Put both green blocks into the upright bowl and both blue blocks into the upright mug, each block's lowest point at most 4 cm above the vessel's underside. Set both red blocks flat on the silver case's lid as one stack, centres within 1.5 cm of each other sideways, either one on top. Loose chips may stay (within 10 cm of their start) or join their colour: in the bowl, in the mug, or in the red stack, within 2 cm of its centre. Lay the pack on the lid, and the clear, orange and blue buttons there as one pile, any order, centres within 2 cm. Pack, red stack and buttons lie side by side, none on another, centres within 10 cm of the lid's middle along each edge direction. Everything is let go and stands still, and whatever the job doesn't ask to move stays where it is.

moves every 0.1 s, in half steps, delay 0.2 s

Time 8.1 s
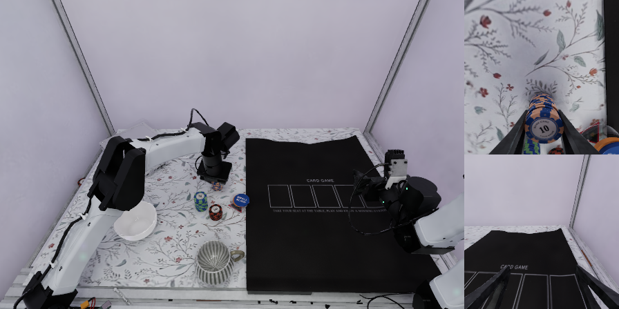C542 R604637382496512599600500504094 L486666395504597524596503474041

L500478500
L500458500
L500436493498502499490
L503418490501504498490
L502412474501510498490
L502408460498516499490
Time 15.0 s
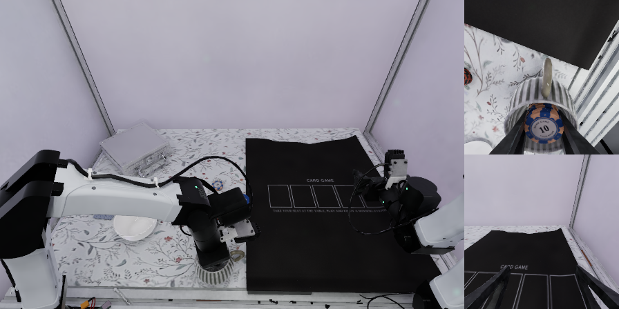C542 R604637382496512599600500504094 L489658323513599506531502405041

hold
hold
hold
L500500503500500500514
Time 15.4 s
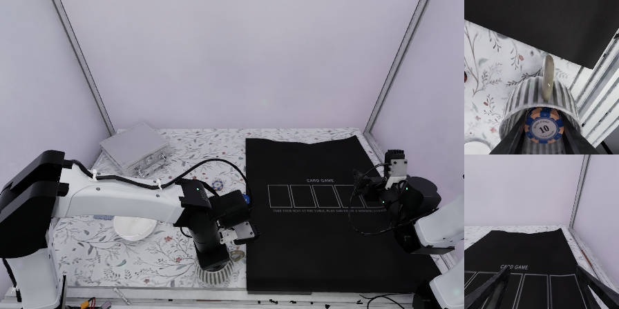C542 R604637382496512599600500504094 L489658323513599506532501405041

L499500502500500500506
hold
hold
hold
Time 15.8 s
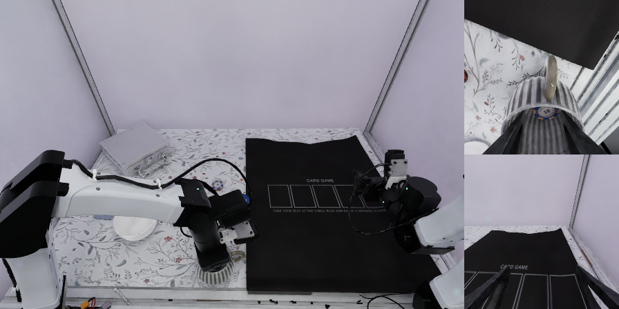C542 R604637382496512599600500504094 L489658323513599506532502405047

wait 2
L500454500
L500408500
L500394510504490498500
L499396519508478496500
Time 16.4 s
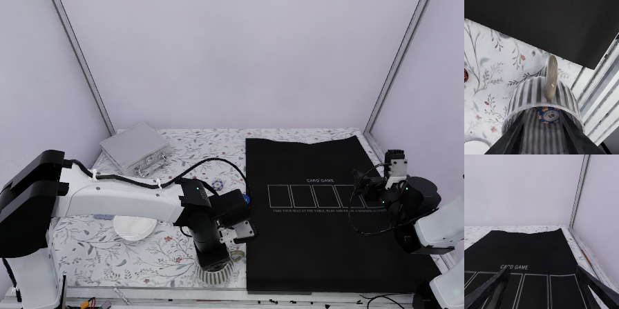C542 R604637382496512599600500504094 L489656323512599506532502405047

L484430525510462497500
L478456534511452498500
L482472542514446498500
L486474549516442495500
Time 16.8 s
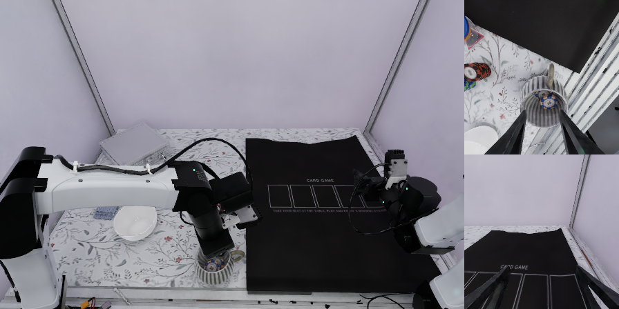C542 R604637382496512599600500504094 L490646326513599511545503411047

L489474553520440492500
L495476555521438491500
L498476558523438489500
L501478560523438489500
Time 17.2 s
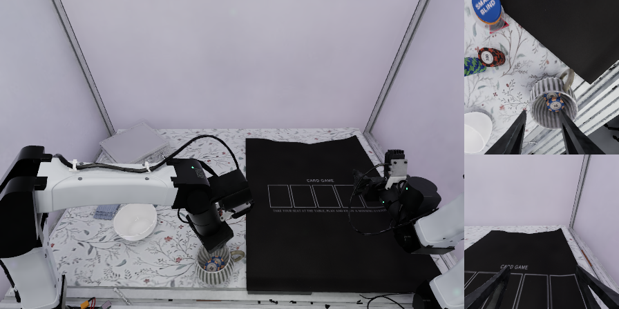C542 R604637382496512599600500504094 L488646331510598519564508424047

L503482561523438489500
L504486562523438489500
L504494562524438490500
L503498564524438490500
